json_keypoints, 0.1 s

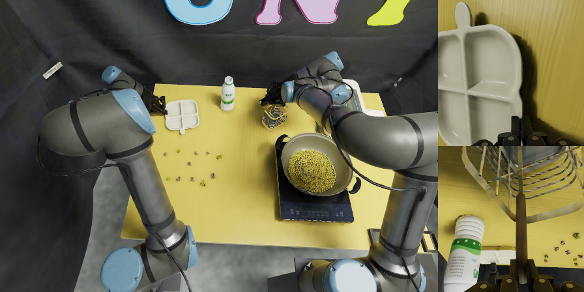R 671 -117 147, -12 73 -67, -99 -17 0, 12. L 688 329 25, 10 -50 -86, -17 85 -51, 5. Camera -37 54 986, 50 1 -87, 5 -100 2
{"right": {"points": [686.1, -204.6, 228.3, 687.1, -114.5, 147.5, 655.7, -119.9, 147.4]}, "left": {"points": [675.8, 388.5, 128.1, 685.5, 339.5, 18.2, 689.7, 318.3, 31.0]}}

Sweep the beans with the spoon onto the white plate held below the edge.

{"right": {"points": [685.6, -203.7, 228.8, 679.9, -114.3, 148.3, 660.2, -117.8, 148.3]}, "left": {"points": [675.6, 388.4, 128.1, 685.9, 337.4, 19.5, 689.3, 320.4, 29.7]}}
